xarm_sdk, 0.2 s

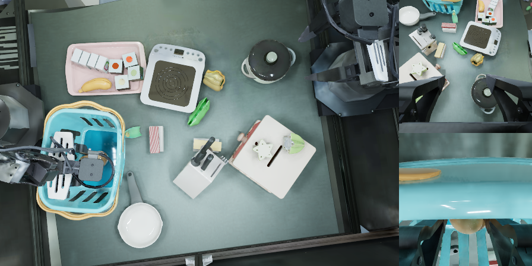R 138 -266 50, 4 19 -98, -98 21 0, 44. L 5 249 298, 2 -66 -75, -100 -1 -1, 62. Camera 143 36 774, -6 1 -100, 13 99 0
right.set_servo_cartesian([137.6, -265.8, 49.8, -179.9, 11.0, -102.2])
right.set_gripper_position(589)
left.set_servo_cartesian([4.5, 248.8, 298.2, -179.4, -41.5, -89.6])
left.set_gripper_position(837)

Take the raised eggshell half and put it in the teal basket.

right.set_servo_cartesian([135.9, -270.7, 43.0, -180.7, 9.7, -101.9])
right.set_gripper_position(772)
left.set_servo_cartesian([3.2, 248.9, 289.7, -180.2, -40.1, -89.0])
left.set_gripper_position(850)
